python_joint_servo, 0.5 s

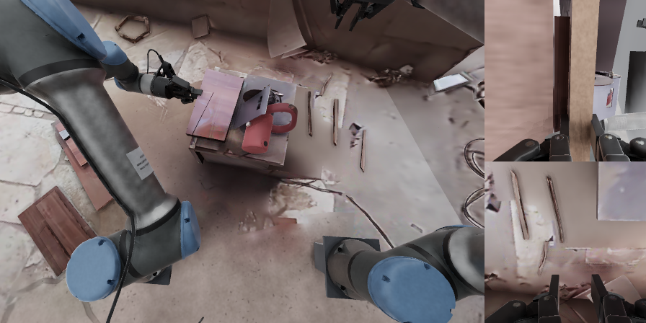R joints -67 -100 -91 -73 85 213, 607 -220 452, 13 -4 -99, 19 98 -1, 30. L joints -62 -144 -85 -131 38 88, 544 205 219, -17 -98 1, 3 0 100, 20. Camera 107 4 841, 29 4 -96, 6 -100 -3
right.servo_j([-1.172, -1.752, -1.585, -1.267, 1.484, 3.709])
right.gripper.move(0.030)
left.servo_j([-1.085, -2.510, -1.489, -2.291, 0.660, 1.528])
left.gripper.move(0.020)

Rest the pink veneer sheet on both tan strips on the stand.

left.servo_j([-1.070, -2.517, -1.474, -2.298, 0.675, 1.528])
left.gripper.move(0.031)
